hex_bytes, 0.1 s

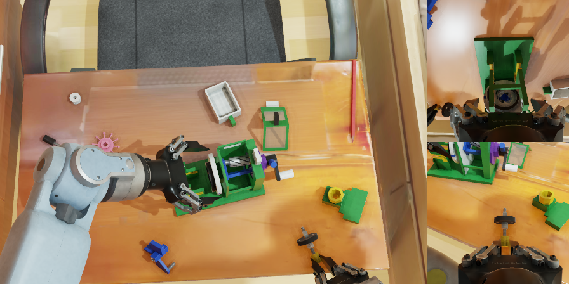R 185 1087 131, -27 78 56, 90 0 43, 14. L -1 1032 275, 68 70 20, -24 -4 97, 89. Camera 1099, 0 95 31, 100 0 0

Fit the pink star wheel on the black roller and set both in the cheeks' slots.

83E7FE7B2800800800F67800800800800800800221
